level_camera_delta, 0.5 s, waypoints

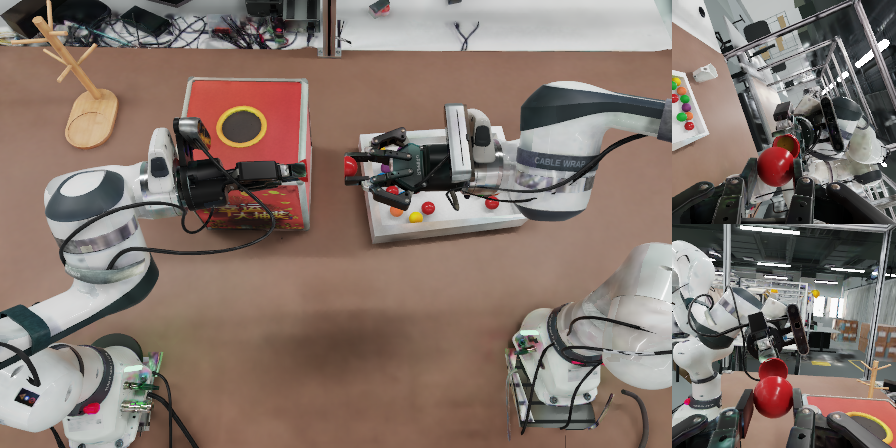R 36 559 329, -100 6 0, 0 -9 100, 35. L -51 557 319, 98 6 20, 13 -94 -33, 33. Camera 1027, 2 92 38, 100 -2 0

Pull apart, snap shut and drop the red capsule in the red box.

R474495485500489507465 L531493490501512492467
